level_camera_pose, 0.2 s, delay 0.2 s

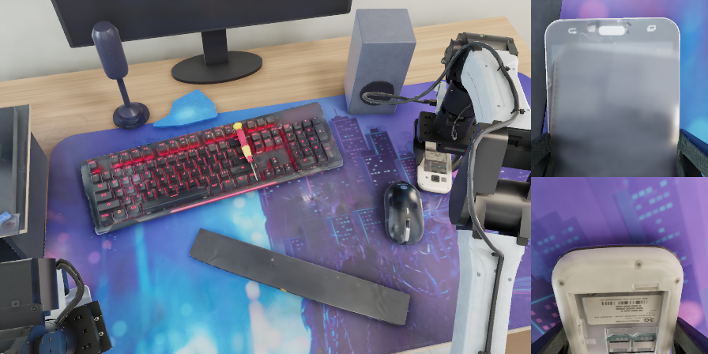R 312 731 539, -1 100 -6, 98 0 -20, 62. L -282 718 216, -15 92 36, 93 0 38, 77. Camera 751, 0 82 57, 100 0 0
R578683385499600494598500480062 L429679304485592536593500538077

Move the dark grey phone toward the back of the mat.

R579683387499600499598501481055 L428682304484592537591500540070
